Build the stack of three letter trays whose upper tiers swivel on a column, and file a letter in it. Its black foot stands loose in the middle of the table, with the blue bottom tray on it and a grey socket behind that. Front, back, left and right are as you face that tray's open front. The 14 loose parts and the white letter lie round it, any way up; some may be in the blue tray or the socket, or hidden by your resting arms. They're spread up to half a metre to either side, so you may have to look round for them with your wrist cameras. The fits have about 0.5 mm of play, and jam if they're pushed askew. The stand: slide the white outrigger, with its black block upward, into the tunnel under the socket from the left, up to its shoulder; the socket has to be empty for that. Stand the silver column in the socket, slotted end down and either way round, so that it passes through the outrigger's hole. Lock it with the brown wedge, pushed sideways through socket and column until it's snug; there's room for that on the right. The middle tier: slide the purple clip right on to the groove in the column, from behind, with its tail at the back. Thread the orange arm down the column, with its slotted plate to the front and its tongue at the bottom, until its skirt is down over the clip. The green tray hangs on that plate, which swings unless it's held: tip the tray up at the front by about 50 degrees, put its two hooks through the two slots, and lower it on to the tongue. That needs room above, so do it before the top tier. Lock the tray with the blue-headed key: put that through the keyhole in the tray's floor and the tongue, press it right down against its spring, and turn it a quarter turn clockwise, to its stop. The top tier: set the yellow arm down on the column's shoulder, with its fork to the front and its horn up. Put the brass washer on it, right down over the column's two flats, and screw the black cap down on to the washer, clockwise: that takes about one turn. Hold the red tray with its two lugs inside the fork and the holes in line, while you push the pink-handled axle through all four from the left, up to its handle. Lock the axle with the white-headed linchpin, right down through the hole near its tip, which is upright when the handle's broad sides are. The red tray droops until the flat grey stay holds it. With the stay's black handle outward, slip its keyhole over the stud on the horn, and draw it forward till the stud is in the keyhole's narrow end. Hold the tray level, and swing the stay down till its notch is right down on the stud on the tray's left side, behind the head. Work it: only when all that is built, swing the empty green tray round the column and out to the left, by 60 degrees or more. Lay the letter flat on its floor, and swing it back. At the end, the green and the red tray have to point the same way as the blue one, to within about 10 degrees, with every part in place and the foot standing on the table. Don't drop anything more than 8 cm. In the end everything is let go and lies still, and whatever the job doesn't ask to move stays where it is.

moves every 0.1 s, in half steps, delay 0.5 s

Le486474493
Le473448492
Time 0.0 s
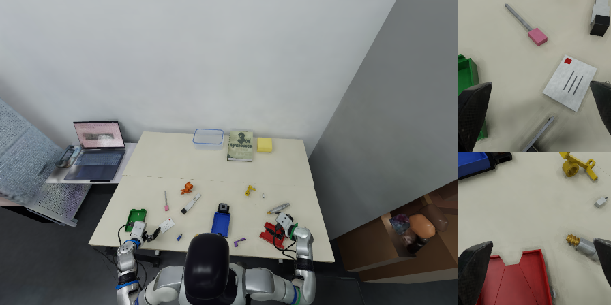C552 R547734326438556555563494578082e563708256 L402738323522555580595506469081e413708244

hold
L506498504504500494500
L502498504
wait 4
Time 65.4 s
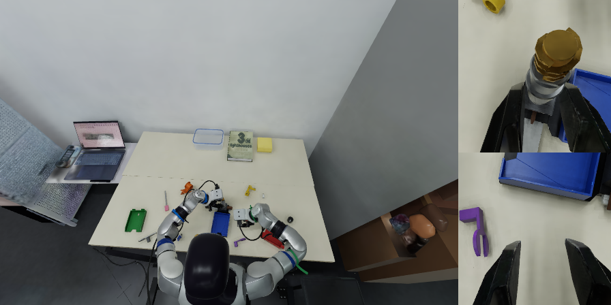C552 R511738323454589498492497600034e560693289 L490738349570571509512500401024e435700305

R512508471501494488500
R510508477501496490500
R509510485501498492500
R507516490500498494500
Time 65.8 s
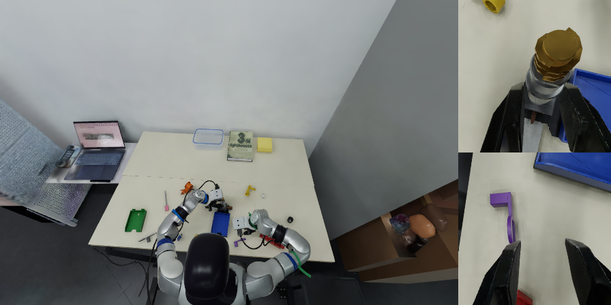C552 R514739314465594496483498599034e562690287 L490738349570571509512500401024e435700305

R506518494
R504520494500498496500
R502518494
R502512496
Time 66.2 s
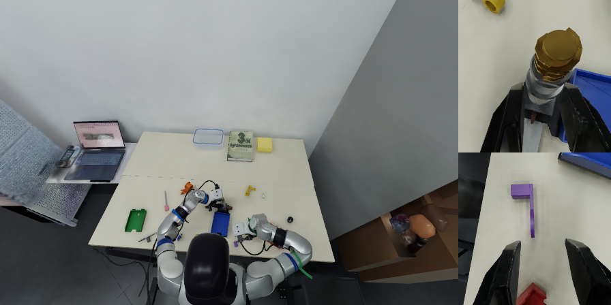C552 R515739309472596494479500598034e563689286 L490738349570571509512500401024e435700305

R502508496
R502506498
R502506498
R502504498
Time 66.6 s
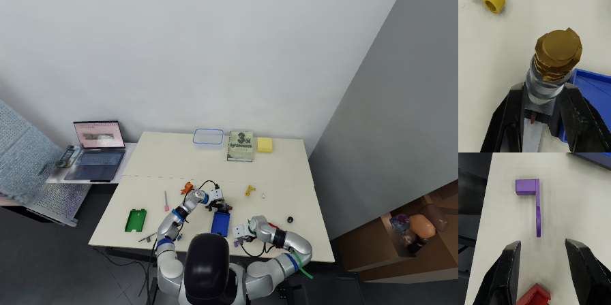C552 R516742308474596494478500598034e563690285 L490738349570571509512500401024e435700305

R502504498
hold
hold
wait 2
L494500498500484500490
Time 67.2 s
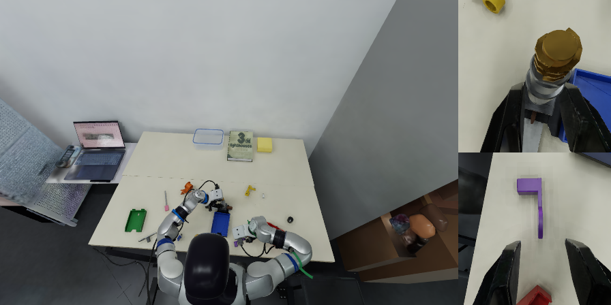C552 R516743308474596494477500597034e563690285 L490738349570571509512500401024e435700305

L490500495500470500490
L489500491498462500490
L491500489498460500490
L495500492498472500490
L493498491500474500490
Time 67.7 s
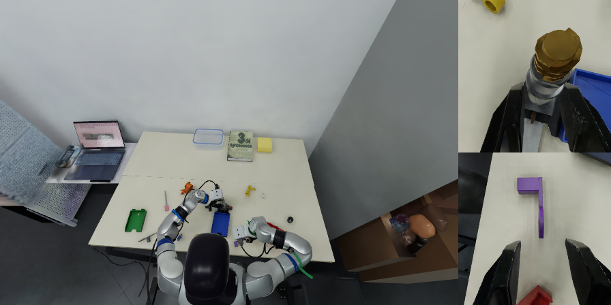C552 R517743308475597494477500597034e563690285 L490738349570571509513501401024e434700305

L491500489498472498490
L493498491500474498490
L496498494498486500490
L502500496
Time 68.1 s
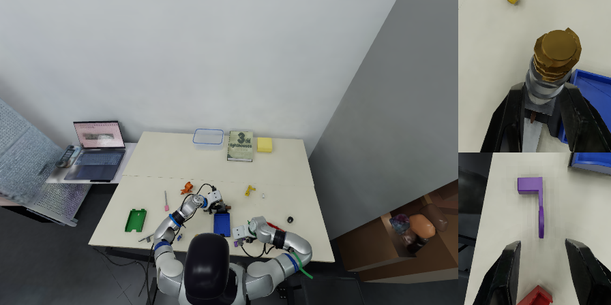C552 R517743308475597494477500597034e563690285 L488738348567571524533501406024e431703301

L504500496
L504500498
L504500498
L504500498
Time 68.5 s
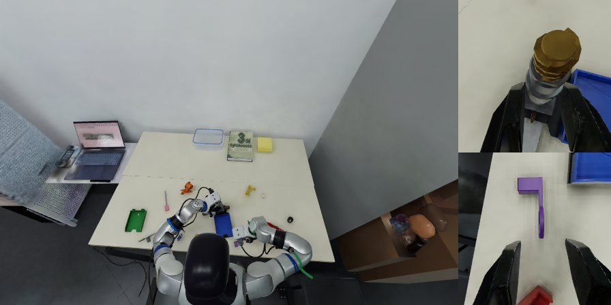C552 R517743308475597494477500597034e563690285 L486738347563570533546501411024e429706299

L504500498
L504500498
hold
L501500492500496500490
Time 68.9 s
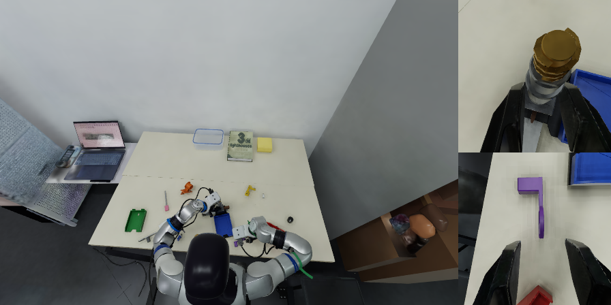C552 R517743308475597494477500597034e563690285 L486738347562571534548500412024e429707299

L499500488500490500490
L497500486500490500490
L499500490
L498500494
L500500496
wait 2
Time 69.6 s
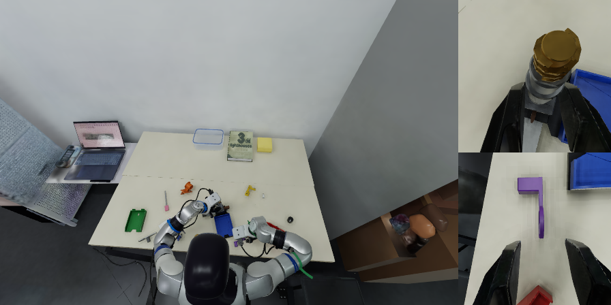C552 R517743308475597494477500597034e563690285 L486738346560571537551501414024e430708298

hold
R494516500502500496486
R492528499502500494486
R490534499504500494492
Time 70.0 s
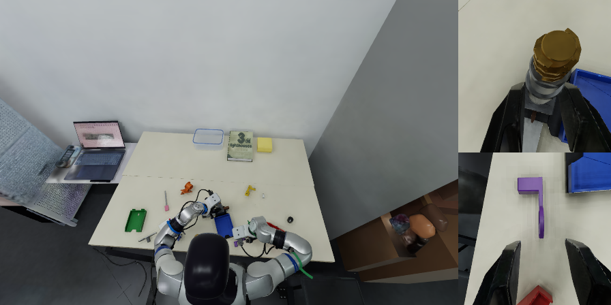C552 R517743308475597494477500597034e563690285 L486738346559571538553501415024e430709298

R496528502504502494500
R500520502
R502516502
R502516502
R498516502
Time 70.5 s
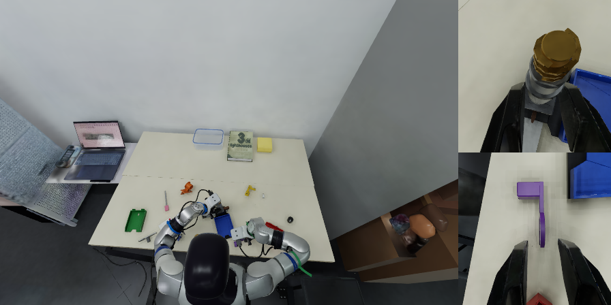C552 R515746307476597495477499597021e562692286 L486738345559571538553501415024e430709297

R496516502
R498518502
R500512502
R500506502
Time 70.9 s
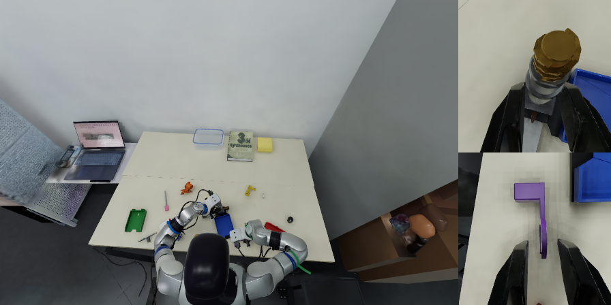C552 R514749307478597496478499597021e561695287 L486738345559571538553501415024e430709297

hold
hold
hold
hold
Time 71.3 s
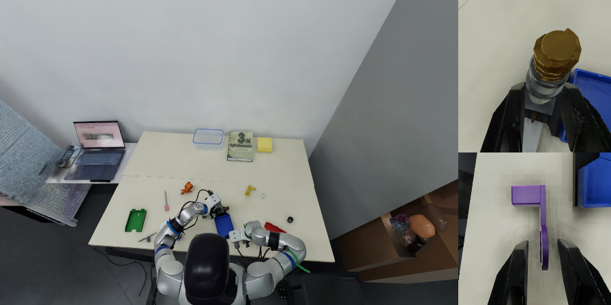C552 R514752307478597496478499598021e560696287 L486738345559571538553501415024e430709297

R502500502500500500480
R502500502500500500480
R500500500500498500492
hold
hold
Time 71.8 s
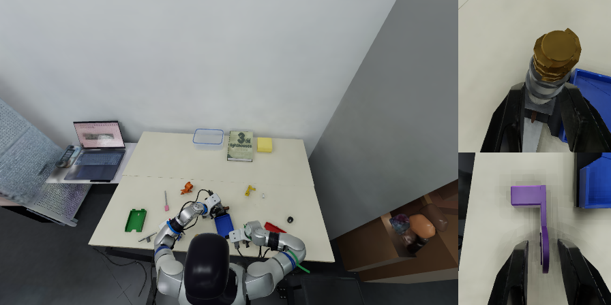C552 R514753307478597496478499597021e560696287 L486738345559571538553501415024e430709297

hold
hold
hold
hold
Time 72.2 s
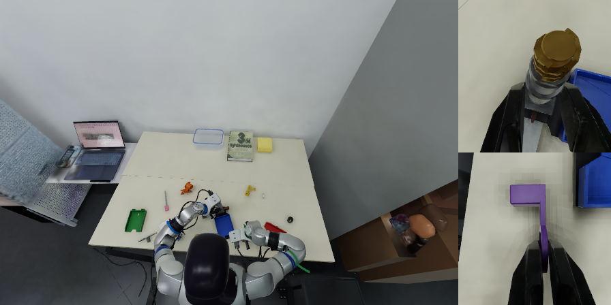C552 R514753308478597496478498597003e560696287 L486738345559571538553501415024e430709297

hold
L500500500500500500514
L500500500500500500513
L500500500500500500511
L498498506
L498498504
L498498504
L498498504
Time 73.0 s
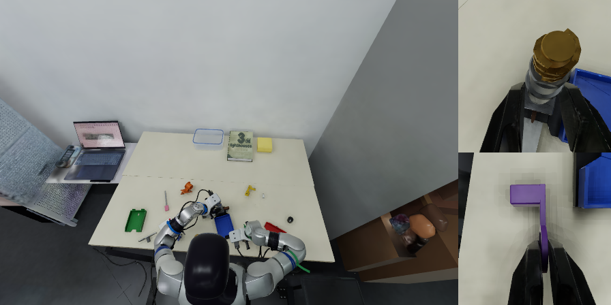C552 R514753308478597497477498597004e560696287 L486738345560571537552500415029e430709297

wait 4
R496476506498504506498 L490488495
R491452509497508512498 L483476489
R481428517492514525498 L475468484
R470420520489518535498 L476470478
R477444516492512527498 L483482485
R477446518492514529498 L481476485500502498500
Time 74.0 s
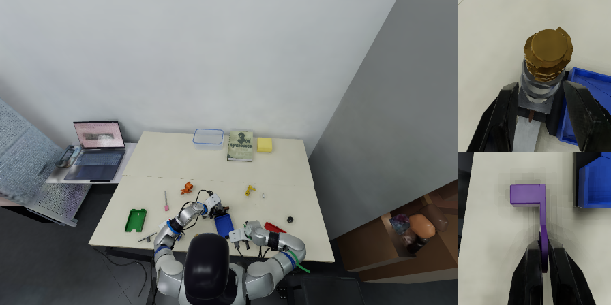C552 R514752308478598497477498597004e560696287 L486738345560571537552500415035e429709297

R475440518490516531498 L475470484502502496500
R472428526489520539498 L459450483513502491500
R470428528489520541498 L455436485521504486500
R472432530489522541498 L463428489531508484500
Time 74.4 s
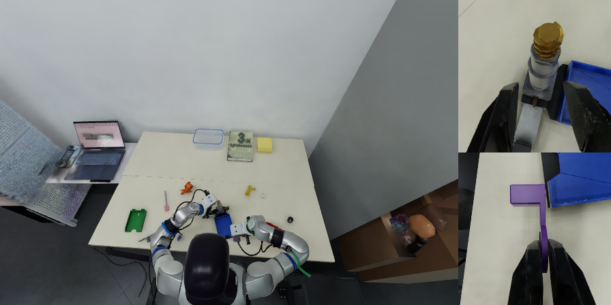C552 R512742311466594496485499599004e562693286 L482733343559571538553501415035e426707296

R470436528487522543498 L479424490535510483500
R470440526487522543498 L493434491537510487500
R472442528487522543498 L496440494539508489500
R472444530489522541498 L502448494539508493500
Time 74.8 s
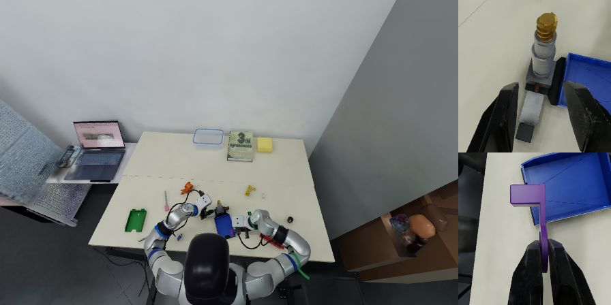C552 R508732315450586495495502600004e562692286 L475727340561568540552503415035e421705292

R472446530489522541498 L502454498540506495500
R474448528489520543498 L506460496540508497500
R476450528489520543498 L506464496538508499500
R476452530489522543498 L506464496538508499500
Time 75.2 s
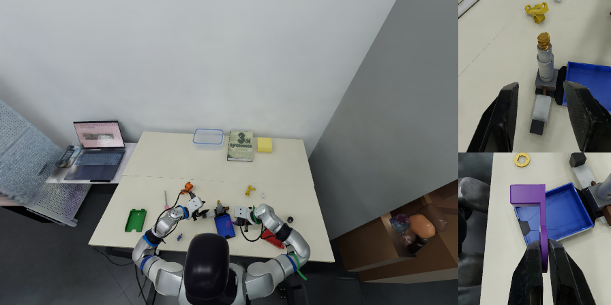C552 R504723319431573497506510599004e562693286 L472717338569554548548515414035e413703284

R474452530489522543498e482536505 L508464497538506499500
R476456530487522541498e478540504 L510466495538506499500
R478460530487520541498 L514468495538508499500
R480468531489522541498 L517470493536508499500
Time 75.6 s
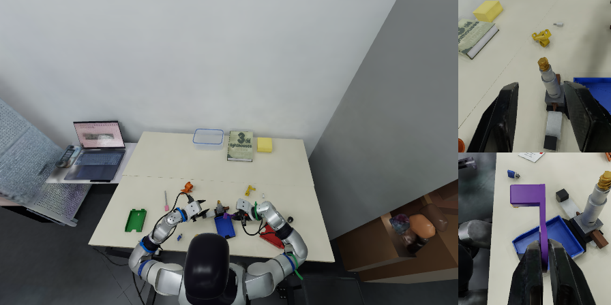C552 R500716324417555502515519597004e561697286 L473709337573540555544532416035e411705279

R480474529489520541498 L517474493534508499500
R487478519494514530498 L510486495522506500500
R489478517496512526498 L510488495520504500500
R489482515496510524498 L508492497516504501500
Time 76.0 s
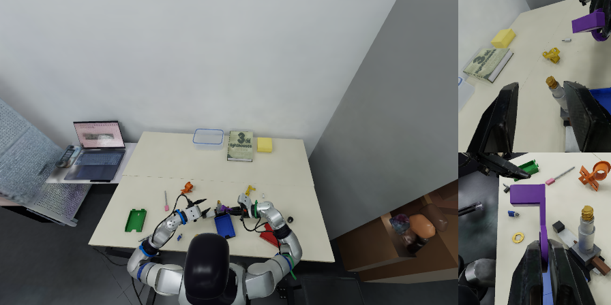C552 R495710329407535510521530593004e558703286 L475703336577527558541550424035e411706276

R485484515494510526498 L510492497516504499500
R491486513494508522498 L508494497514504499500
R491486511494508522498 L506494498514502499500e498498500
R491484511496508522498 L506494498514502501500e498496500
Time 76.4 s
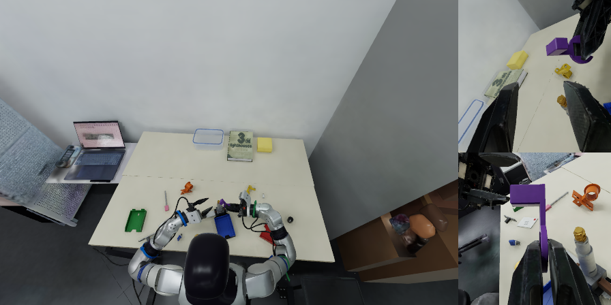C552 R492708333404519519525540588004e554709286 L478698334580515558537564432035e411707275

R487484511496510524498 L508496499514502501500
R491486507497506518498 L504498500508502501500
R496486504499502510498
R498488500 L498506502
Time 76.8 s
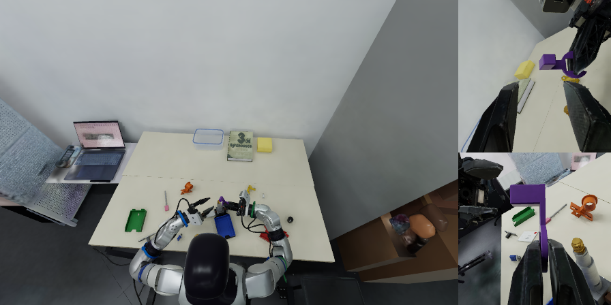C552 R491707335403509524526545585004e551712285 L480696334582509557536570438035e412708275

R498488498 L498506502
R498488498500498506498 L498506502
R496488498500498506498 L498506502
R498490498 L500504500
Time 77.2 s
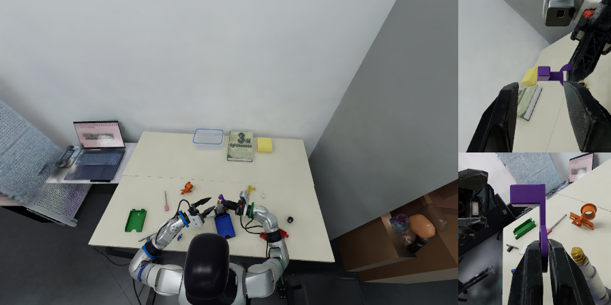C552 R489707337404502529526550583004e549715284 L481694333583504556535575443035e412708275

R498494498
R498496500
hold
hold
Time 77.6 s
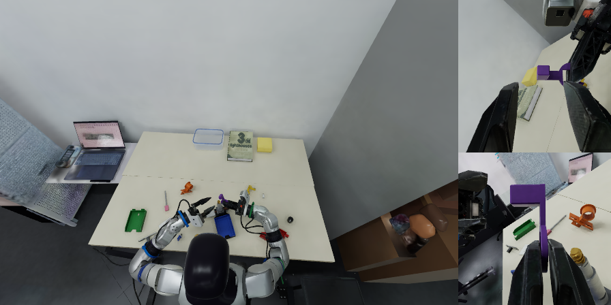C552 R489706337404501529526550583004e549715284 L481694333583504556535575443035e412708275

hold
hold
L511502511500500502493
L521504520502502504493
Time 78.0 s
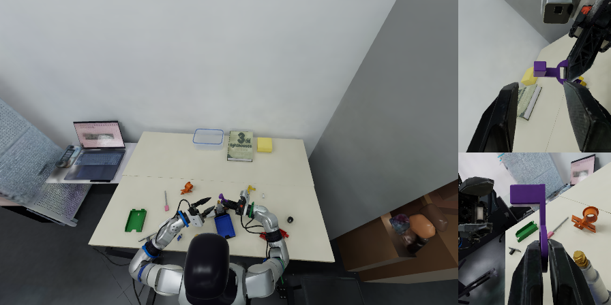C552 R489705337404499529525550583004e549715284 L481695334582505556535575443035e412708275

L524506526
L518510523500500504500
L513508515
L511504513
L511502511
L513500513
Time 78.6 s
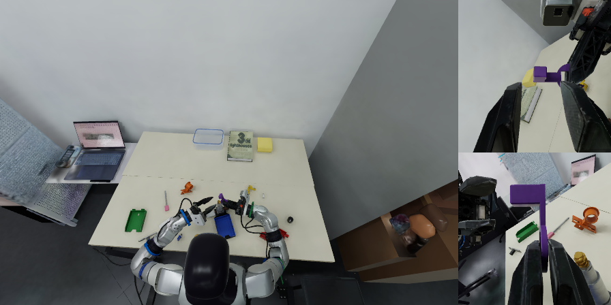C552 R489705337404499529524550583004e549715284 L483694335583505556533576444029e413708278

L513500513
L515498513
L509498509
L506498506
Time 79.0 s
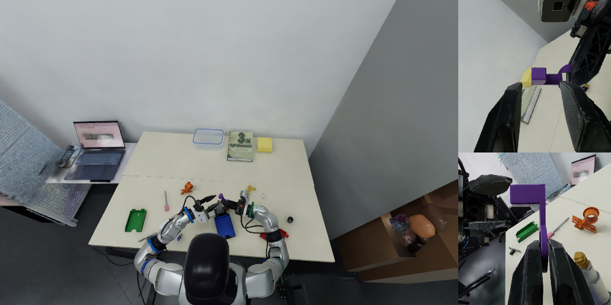C552 R489705337404499529524550583004e549715284 L486696338583507555532576443029e415709281

L502498504
L500496504
L500494502
L500494502
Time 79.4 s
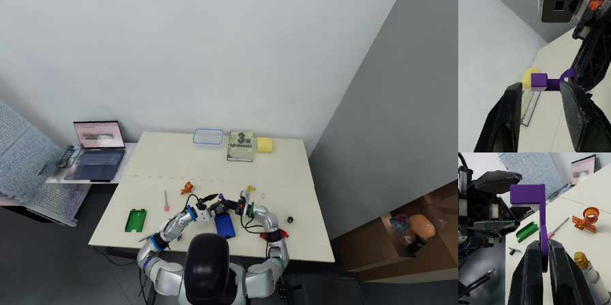C552 R489705337404499529524550583004e549715284 L488696339583507555531576443029e417709284

L502494502
L500494502
L500496500
hold
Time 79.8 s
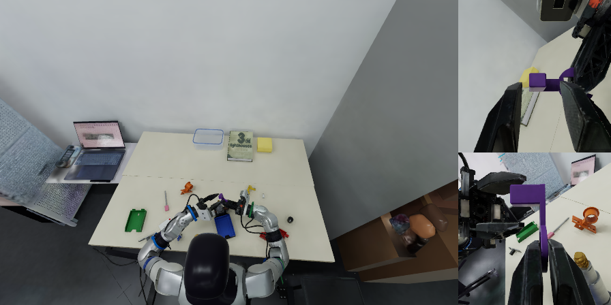C552 R489705337404499529524550583004e549715284 L488697340583508555531576443029e417709284

hold
L500500500500500500471
L500500500500500500471
L500500500500500500484
L500500498500502500488
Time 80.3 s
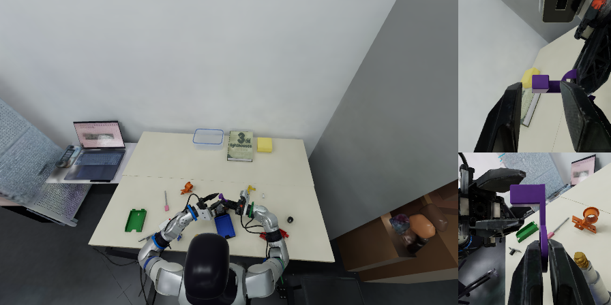C552 R489705337404499529524550583004e549715284 L488696340583507556532576443029e417709284

L500500500500502500488
L500500498500500500488
hold
hold
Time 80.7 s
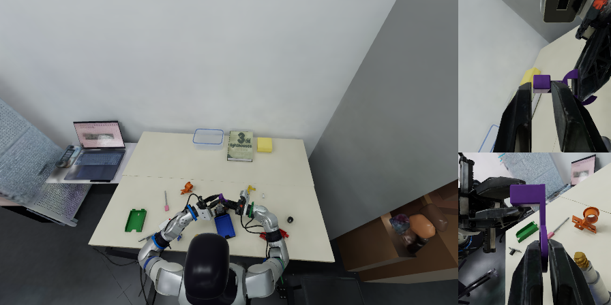C552 R489705337404499529524550583004e549715284 L488696340583507556532576443013e417709284

hold
hold
R502500500500502500514
R502500500500500500513
